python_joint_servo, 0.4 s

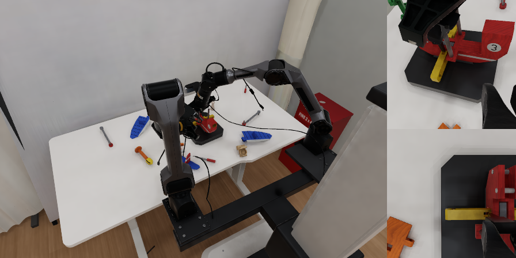R joints 47 131 -105 -20 54 54, 391 33 133, 34 2 -94, 6 -100 1, 19. L joints -10 96 -25 68 -44 -12, 280 118 159, 41 -71 -57, -91 -37 -19, 20. Camera -392 449 840, 66 -33 -68, -45 -89 0
right.servo_j([0.815, 2.291, -1.837, -0.345, 0.943, 0.941])
right.gripper.move(0.019)
left.servo_j([-0.168, 1.681, -0.444, 1.190, -0.762, -0.209])
left.gripper.move(0.020)

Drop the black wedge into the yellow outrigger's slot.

right.servo_j([0.815, 2.297, -1.822, -0.351, 0.921, 0.945])
right.gripper.move(0.006)
